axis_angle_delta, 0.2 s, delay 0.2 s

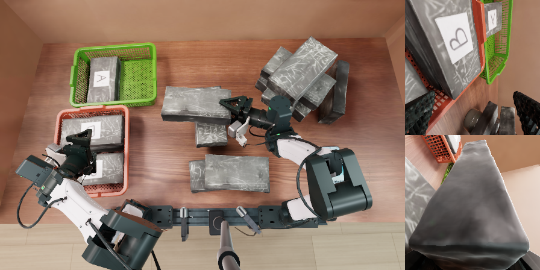R 341 -28 191, 37 92 -13, 27 3 96, 48. L 226 403 178, 81 -8 -59, 58 -13 81, 88. Camera 15 26 913, 31 2 -95, 0 -100 -2

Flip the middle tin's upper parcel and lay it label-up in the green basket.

right position: 0.5 4.0 4.5; rotation: 0.58 0.82 0.03 16.0; gripper: 0.5
left position: 2.0 -5.0 4.9; rotation: 0.61 -0.32 -0.72 24.1; gripper: 8.8
